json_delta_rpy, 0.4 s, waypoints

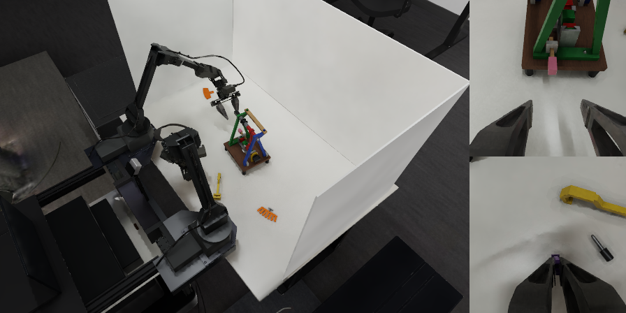R 120 11 47, 46 -21 -86, -42 -91 0, 3. L 410 145 106, -11 -76 -65, -99 13 0, 49. Camera -222 -696 1231, 36 46 -81, 79 -61 0

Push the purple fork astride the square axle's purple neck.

{"right": {"position": {"x": 0.0, "y": 1.1, "z": 26.3}, "rotation": {"roll": 0.7, "pitch": 0.6, "yaw": 0.1}, "grip": 0.00}, "left": {"position": {"x": 0.1, "y": -0.4, "z": -0.3}, "rotation": {"roll": 0.1, "pitch": 0.2, "yaw": -0.1}, "grip": 0.75}}
